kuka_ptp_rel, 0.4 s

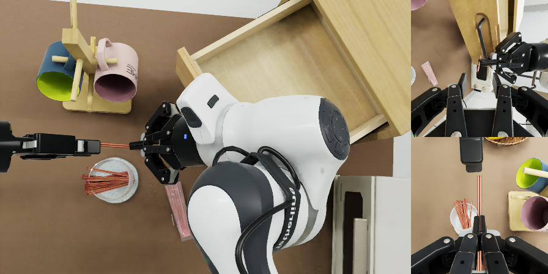R joints -11 13 25 -93 39 110 -88, 601 -87 321, -5 68 -73, 100 4 -4, 3. L joints -7 9 -17 -101 -67 119 9, 591 -12 346, 6 -89 -45, 3 -45 89, 44. Camera 553 -140 1010, 10 -8 -99, 5 -99 9

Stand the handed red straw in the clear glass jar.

R: PTP_REL {A1 0.02, A2 -0.12, A3 -0.01, A4 -0.04, A5 0.04, A6 0.06, A7 -0.10}
R: GRIP(0.3)
L: PTP_REL {A1 -0.37, A2 0.32, A3 -0.21, A4 0.12, A5 -0.03, A6 0.59, A7 -0.07}
L: GRIP(44.8)
